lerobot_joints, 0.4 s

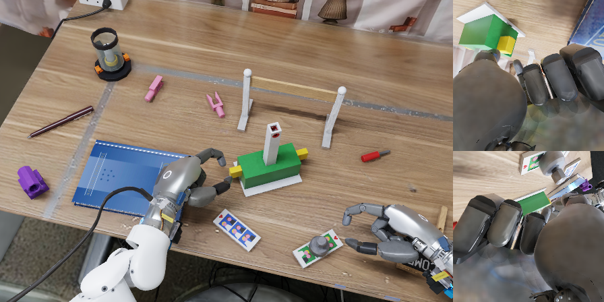R joints -63 -59 -31 -88 -2 43 3, 381 -109 86, -16 84 -52, -98 -20 -1, 26, tips -43 -147 234, -40 -178 233, -11 -138 135, 9 -142 131, 21 -151 119. L joints 81 41 20 -117 20 15 23, 469 153 70, 44 -63 -64, 83 55 3, 27, tips -53 152 228, -50 187 228, -18 148 133, 0 151 127, 13 162 117. Camera 28 57 903, 51 11 -86, 20 -98 0
{"right_j1.pos": -62.8, "right_j2.pos": -58.8, "right_j3.pos": -31.3, "right_j4.pos": -88.5, "right_j5.pos": -1.6, "right_j6.pos": 43.3, "right_j7.pos": 2.5, "right_grip.pos": 27, "right_thumb_x.pos": -42.9, "right_thumb_y.pos": -146.6, "right_thumb_z.pos": 234.4, "right_index_x.pos": -40.2, "right_index_y.pos": -178.3, "right_index_z.pos": 233.0, "right_middle_x.pos": -11.3, "right_middle_y.pos": -138.4, "right_middle_z.pos": 135.4, "right_ring_x.pos": 9.3, "right_ring_y.pos": -141.5, "right_ring_z.pos": 131.1, "right_little_x.pos": 21.2, "right_little_y.pos": -150.9, "right_little_z.pos": 118.9, "left_j1.pos": 80.9, "left_j2.pos": 40.6, "left_j3.pos": 20.1, "left_j4.pos": -116.5, "left_j5.pos": 19.8, "left_j6.pos": 14.9, "left_j7.pos": 23.3, "left_grip.pos": 29, "left_thumb_x.pos": -52.7, "left_thumb_y.pos": 152.4, "left_thumb_z.pos": 228.1, "left_index_x.pos": -50.5, "left_index_y.pos": 187.0, "left_index_z.pos": 227.6, "left_middle_x.pos": -18.0, "left_middle_y.pos": 147.6, "left_middle_z.pos": 132.8, "left_ring_x.pos": -0.4, "left_ring_y.pos": 150.7, "left_ring_z.pos": 127.1, "left_little_x.pos": 13.2, "left_little_y.pos": 162.0, "left_little_z.pos": 117.1}

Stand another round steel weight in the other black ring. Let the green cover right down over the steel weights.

{"right_j1.pos": -62.8, "right_j2.pos": -56.3, "right_j3.pos": -32.4, "right_j4.pos": -85.7, "right_j5.pos": -3.2, "right_j6.pos": 45.2, "right_j7.pos": 1.6, "right_grip.pos": 30, "right_thumb_x.pos": -42.6, "right_thumb_y.pos": -147.1, "right_thumb_z.pos": 234.2, "right_index_x.pos": -40.0, "right_index_y.pos": -177.8, "right_index_z.pos": 232.9, "right_middle_x.pos": -11.3, "right_middle_y.pos": -138.3, "right_middle_z.pos": 135.5, "right_ring_x.pos": 9.3, "right_ring_y.pos": -141.5, "right_ring_z.pos": 131.1, "right_little_x.pos": 21.2, "right_little_y.pos": -150.9, "right_little_z.pos": 118.9, "left_j1.pos": 80.9, "left_j2.pos": 40.6, "left_j3.pos": 20.1, "left_j4.pos": -116.5, "left_j5.pos": 19.8, "left_j6.pos": 14.9, "left_j7.pos": 23.3, "left_grip.pos": 31, "left_thumb_x.pos": -52.3, "left_thumb_y.pos": 153.0, "left_thumb_z.pos": 227.9, "left_index_x.pos": -50.3, "left_index_y.pos": 186.6, "left_index_z.pos": 227.4, "left_middle_x.pos": -18.0, "left_middle_y.pos": 147.5, "left_middle_z.pos": 132.9, "left_ring_x.pos": -0.4, "left_ring_y.pos": 150.7, "left_ring_z.pos": 127.1, "left_little_x.pos": 13.1, "left_little_y.pos": 162.0, "left_little_z.pos": 117.1}
